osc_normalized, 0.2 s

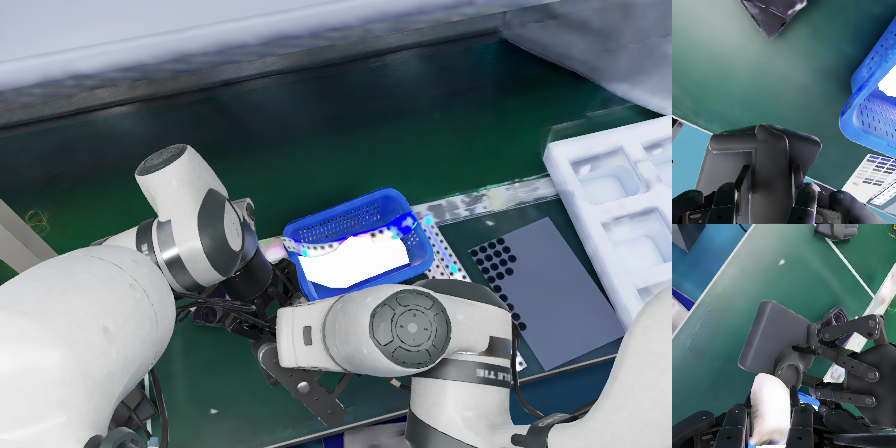R 277 103 237, 32 20 -92, 77 52 38, 29. L 330 141 161, -39 -25 -89, 54 -84 0, 39. Camera 37 141 1045, 44 -13 -89, -29 -96 0

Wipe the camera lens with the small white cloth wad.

[0.034, 0.013, -0.017, 0.000, 0.000, 0.000, 1.00, 0.000, 0.000, 0.000, 0.000, 0.000, 0.000, 1.00]
